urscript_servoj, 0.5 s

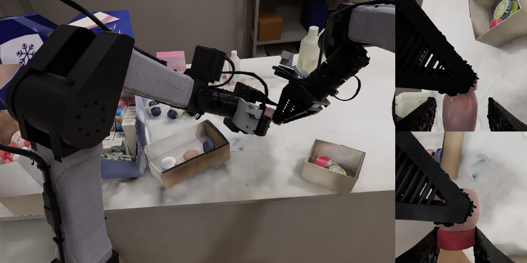R joints 7 125 108 -77 -39 -36, 391 -68 129, -13 62 -77, 62 -55 -55, 34. L joints -20 110 66 4 44 99, 407 -40 124, 27 -85 -46, -49 29 -82, 51. Camera -89 0 549, 70 19 -69, 17 -98 -9
servoj([0.1270, 2.1813, 1.8857, -1.3434, -0.6875, -0.6260]) # right
rq_move(164) # right
servoj([-0.3417, 1.9234, 1.1434, 0.0779, 0.7719, 1.7225]) # left
rq_move(116) # left

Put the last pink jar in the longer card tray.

rq_move(196) # right
servoj([-0.3450, 1.9234, 1.1427, 0.0841, 0.7459, 1.7150]) # left
rq_move(117) # left
